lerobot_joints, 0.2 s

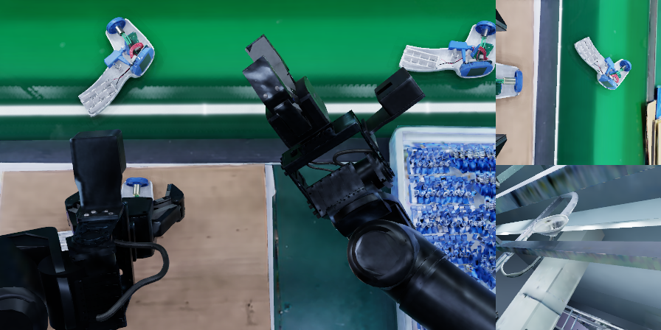R joints -17 -25 51 -86 -97 -20 39, 500 -16 239, 62 59 52, 66 -4 -75, 106. L joints -5 39 -38 -126 81 35 72, 379 129 74, 65 1 -76, 3 -100 1, 96. Camera 145 -5 841, 33 -2 -94, -1 -100 1
{"right_j1.pos": -17.4, "right_j2.pos": -25.3, "right_j3.pos": 51.4, "right_j4.pos": -86.5, "right_j5.pos": -97.1, "right_j6.pos": -19.9, "right_j7.pos": 38.7, "right_grip.pos": 99, "left_j1.pos": -4.5, "left_j2.pos": 39.1, "left_j3.pos": -38.1, "left_j4.pos": -126.4, "left_j5.pos": 80.9, "left_j6.pos": 35.0, "left_j7.pos": 71.5, "left_grip.pos": 90}

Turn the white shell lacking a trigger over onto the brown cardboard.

{"right_j1.pos": -17.4, "right_j2.pos": -25.3, "right_j3.pos": 51.4, "right_j4.pos": -86.5, "right_j5.pos": -97.1, "right_j6.pos": -19.9, "right_j7.pos": 38.7, "right_grip.pos": 100, "left_j1.pos": -4.4, "left_j2.pos": 39.8, "left_j3.pos": -37.2, "left_j4.pos": -129.0, "left_j5.pos": 83.4, "left_j6.pos": 35.7, "left_j7.pos": 74.3, "left_grip.pos": 100}
